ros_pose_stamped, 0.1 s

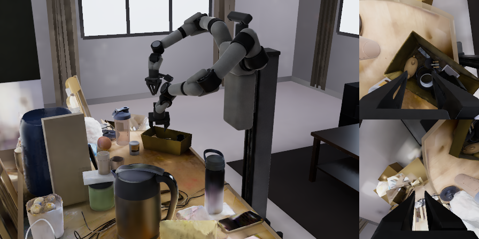R 306 -384 212, 0 1 -100, 66 75 1, 21. L 361 -127 93, -7 -35 -93, -98 21 0, 55. Camera 913 1703 845, -32 -88 -34, -94 34 0
right_pose: {position: {x: 0.3056, y: -0.3839, z: 0.2118}, orientation: {x: 0.352, y: 0.936, z: 0.005, w: 0.000}}
right_gripper: {position: 0.0212}
left_pose: {position: {x: 0.3609, y: -0.1273, z: 0.0932}, orientation: {x: 0.618, y: -0.765, z: 0.115, w: 0.139}}
left_gripper: {position: 0.0553}

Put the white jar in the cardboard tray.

right_pose: {position: {x: 0.3054, y: -0.3837, z: 0.2116}, orientation: {x: 0.352, y: 0.936, z: 0.005, w: -0.001}}
right_gripper: {position: 0.0211}
left_pose: {position: {x: 0.3928, y: -0.1119, z: 0.1059}, orientation: {x: 0.647, y: -0.743, z: 0.107, w: 0.129}}
left_gripper: {position: 0.0666}
